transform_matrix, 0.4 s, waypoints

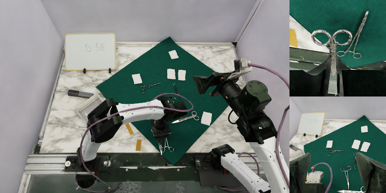R 248 -193 363, 91 40 -6, 37 -88 -28, 88. L 105 -33 54, -3 7 -100, 16 -98 -7, 12. Camera -172 45 946, 49 -1 -87, -1 -100 1
right matrix: 0.166 0.374 0.912 0.248 -0.236 -0.884 0.405 -0.193 0.958 -0.282 -0.059 0.363; gripper: 0.088
left matrix: 0.986 0.164 -0.028 0.105 0.166 -0.984 0.068 -0.033 -0.017 -0.072 -0.997 0.054; gripper: 0.012

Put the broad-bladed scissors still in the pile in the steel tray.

right matrix: 0.165 0.374 0.913 0.248 -0.236 -0.884 0.405 -0.193 0.958 -0.282 -0.058 0.363
left matrix: 0.985 0.174 -0.007 0.108 0.174 -0.985 0.010 -0.040 -0.005 -0.011 -1.000 0.078; gripper: 0.000
